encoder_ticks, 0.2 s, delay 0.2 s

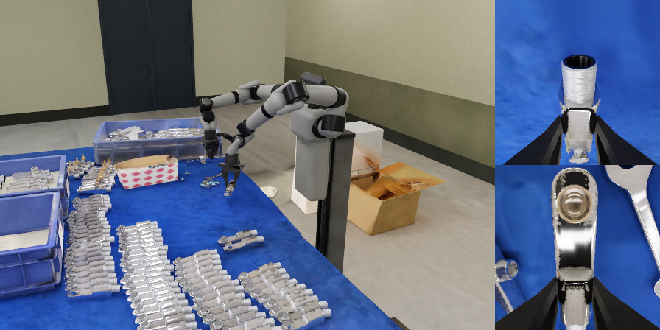R joints -49 76 -41 -101 -40 -76 -58, 369 -329 71, -1 -1 -100, 2 100 -1, 28. L joints -105 20 -104 -103 24 38 -52, 387 44 63, 12 21 -97, -88 47 0, 28. Camera 908 1703 787, -32 -88 -34, -94 34 0
1493,2917,1576,904,1592,1187,1394,28,854,2281,861,879,2319,2475,1456,28

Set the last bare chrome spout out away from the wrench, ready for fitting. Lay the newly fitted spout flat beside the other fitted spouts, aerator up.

1363,2923,1382,734,1846,1691,1198,0,818,2472,755,939,2074,2059,1481,0
